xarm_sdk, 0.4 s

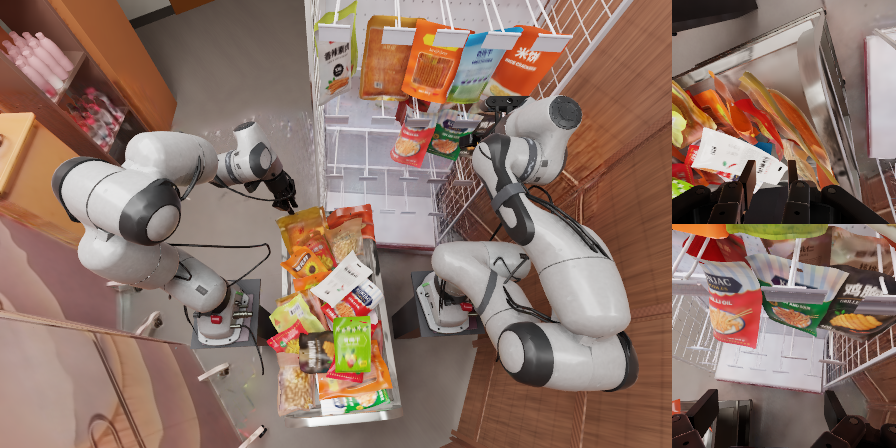R 354 -453 516, 49 2 -87, 0 -100 -3, 88. L 300 136 258, -31 -30 -90, 92 -35 -20, 30. Camera -244 9 1275, 42 -3 -91, -5 -100 1
right.set_servo_cartesian([353.8, -453.4, 515.8, -178.1, -29.1, -1.1])
right.set_gripper_position(849)
left.set_servo_cartesian([300.1, 136.4, 257.6, -167.6, 22.3, 74.0])
left.set_gripper_position(291)

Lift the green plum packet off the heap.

left.set_servo_cartesian([225.6, 101.8, 265.1, -158.1, 20.0, 88.7])
left.set_gripper_position(285)
